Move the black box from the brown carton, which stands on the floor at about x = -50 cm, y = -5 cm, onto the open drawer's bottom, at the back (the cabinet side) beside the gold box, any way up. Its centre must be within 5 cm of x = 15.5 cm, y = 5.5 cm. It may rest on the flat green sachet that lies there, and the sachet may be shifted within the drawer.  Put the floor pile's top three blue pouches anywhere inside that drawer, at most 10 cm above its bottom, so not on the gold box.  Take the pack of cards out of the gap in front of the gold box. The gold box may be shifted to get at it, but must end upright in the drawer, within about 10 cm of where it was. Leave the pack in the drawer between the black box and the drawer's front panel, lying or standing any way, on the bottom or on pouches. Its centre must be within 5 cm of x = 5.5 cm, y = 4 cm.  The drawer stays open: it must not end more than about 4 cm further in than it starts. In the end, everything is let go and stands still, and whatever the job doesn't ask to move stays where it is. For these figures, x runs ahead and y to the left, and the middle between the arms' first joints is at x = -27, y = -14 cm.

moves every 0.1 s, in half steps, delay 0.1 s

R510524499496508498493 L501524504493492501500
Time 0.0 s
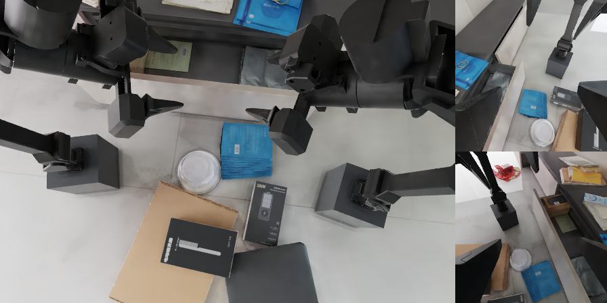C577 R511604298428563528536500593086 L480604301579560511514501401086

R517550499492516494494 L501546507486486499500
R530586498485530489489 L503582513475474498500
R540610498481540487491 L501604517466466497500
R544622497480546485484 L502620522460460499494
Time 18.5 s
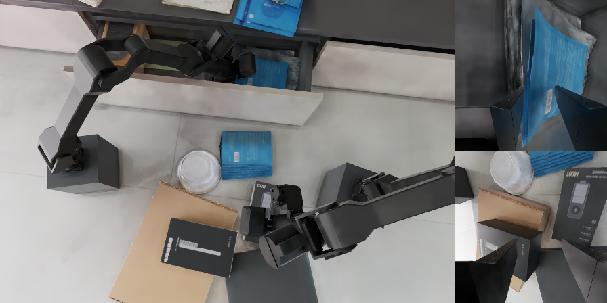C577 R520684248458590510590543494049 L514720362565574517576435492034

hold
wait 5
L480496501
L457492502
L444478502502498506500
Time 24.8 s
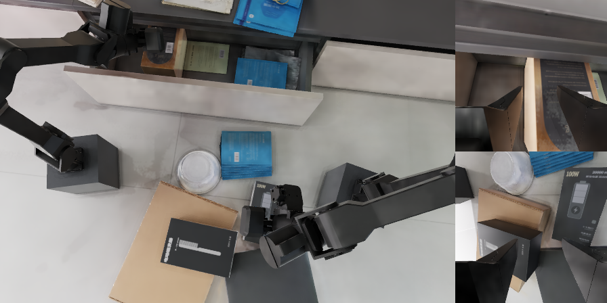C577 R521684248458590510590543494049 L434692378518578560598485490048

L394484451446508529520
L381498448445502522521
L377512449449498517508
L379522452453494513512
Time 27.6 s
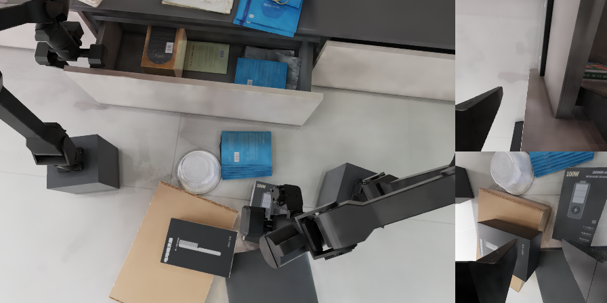C577 R520684248458590510590543494049 L391705360498600497600502497084

L498494488488496502500
L499498483491496502500
L497500481493498501500
L496498480493500501500
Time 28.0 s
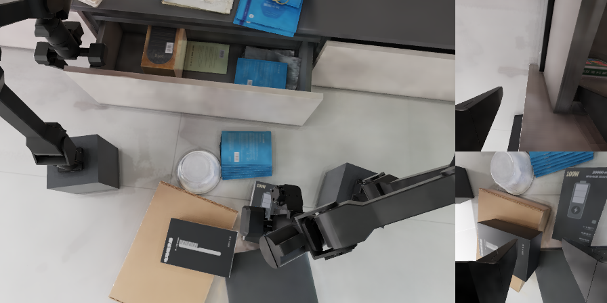C577 R520684248458590510590543494049 L391704358498600491600502500085

L496500477493498501500
L498500478
L499502496
L501504510
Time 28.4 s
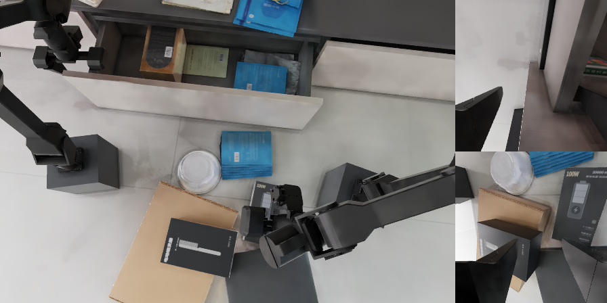C577 R520684248458590510590543494049 L391704354497599488600503500085

L500502513
L501510507
L500516503
L500518503
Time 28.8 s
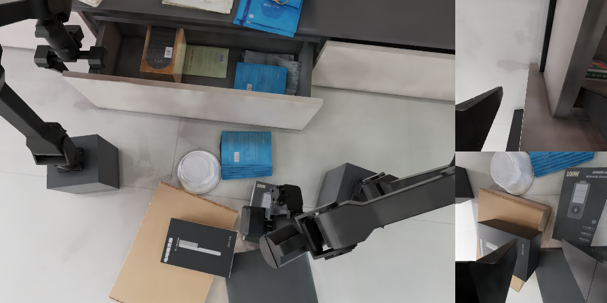C577 R520684248458590510590543494049 L391706356497599487600503500085

L500510500
L500510500
L500512500
L500512503
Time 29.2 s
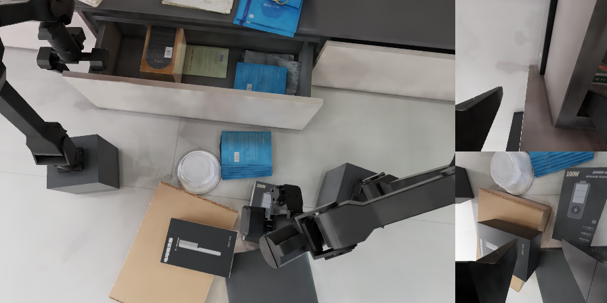C577 R520684248458590510590543494049 L391708356497599487600503500085

L501512502
L498508501503500500500
L499508498
L499508498
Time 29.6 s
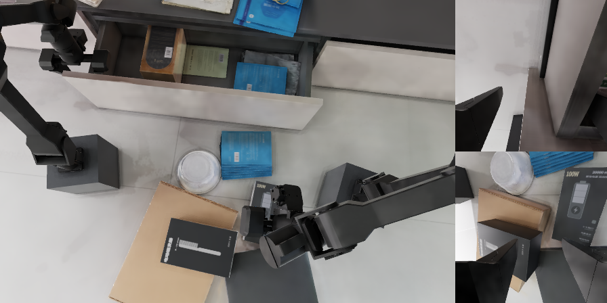C577 R521684248458590511590543494049 L391710356497599488600503500085

L499508498
L499508498
L499508498
L500508497
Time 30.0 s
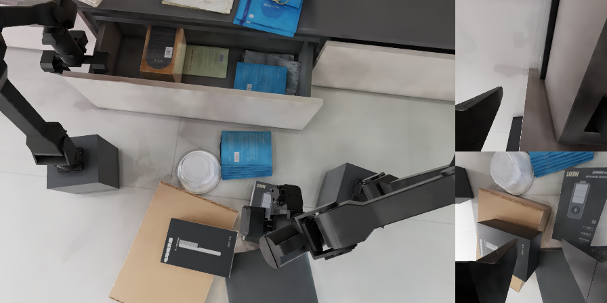C577 R521684248458590511590543494049 L391712356497599488600503500085

L497508497
L500508497503500500500
L499508496
L498508494
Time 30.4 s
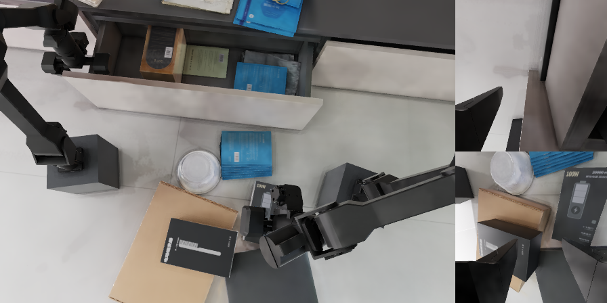C577 R521684248458590511590543494049 L391713356497600491600503500085

L498506494
L499506493
L501504494
L499504496
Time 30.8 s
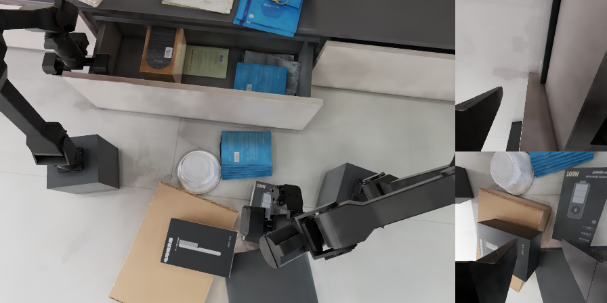C577 R520684248458590510590543494049 L391714356498600491600502500085

L498504494
L501502494
L501502494
L499502496
L499502496
L499502496
L501504504
L504508515
L502514512
L499516506
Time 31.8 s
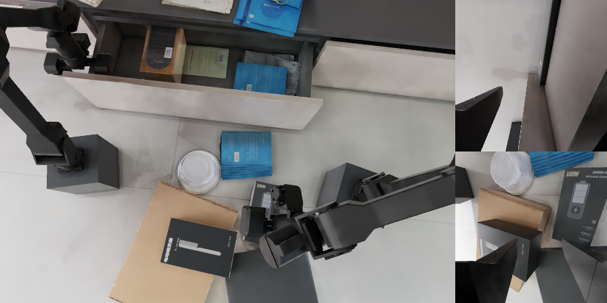C577 R520684248458590510590543494049 L392715357497599489600503499085

L500510500
hold
hold
hold
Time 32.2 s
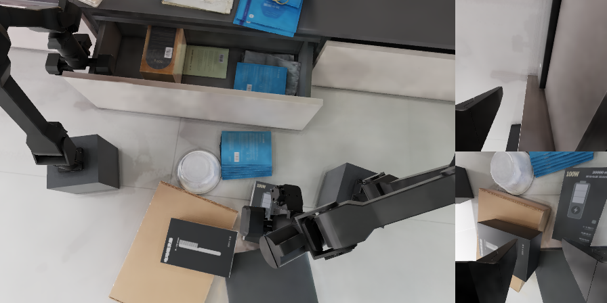C577 R520684248458590510590543494049 L392716357498599490600502500085

L509502498
L517500496
L526500494
L533504493
L533504493
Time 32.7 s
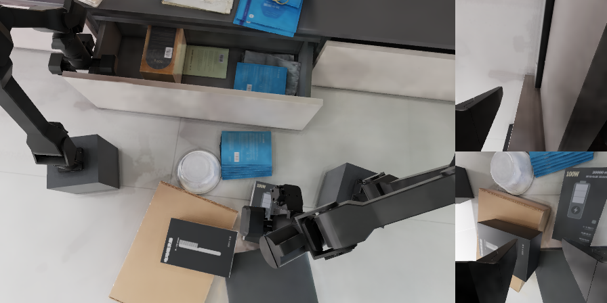C577 R520684248458590510590543494049 L395716357496599490600504500084

L533502493
L532502494
L533502493
L532502494
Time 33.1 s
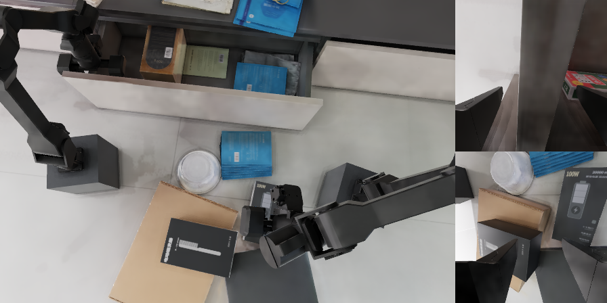C577 R520684248458590510590543494049 L401716356496599491600504500084

L530504493
L517502496
L507502496
hold
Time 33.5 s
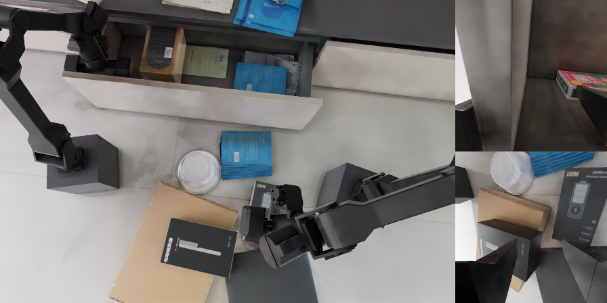C577 R520684248458590510590543494049 L405716356496599490600504500084

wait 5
L498486501
L495470504500500497500
L496442511507502496500
L496424514516504497500
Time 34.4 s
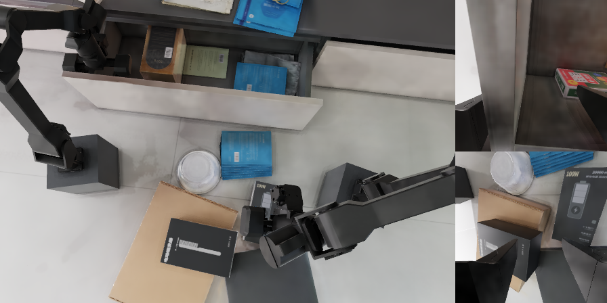C577 R520684248458590510590543494049 L405711356498600491600502500084

L503410516522508498500
L504406515522508498500
L523422515520508499496
L536442515518506500500
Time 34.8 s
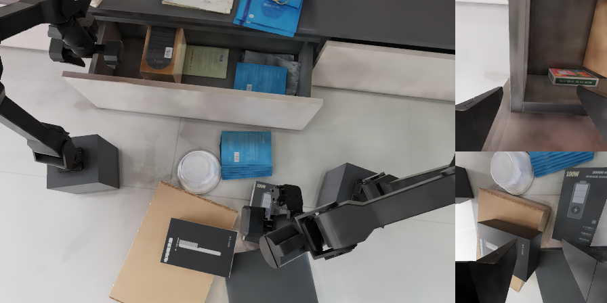C577 R520684248458590511590543494049 L406694359499600504600501494084

L575462521521504500481
L603474526523502502488
L621482529524502504476
L622482531527500504488
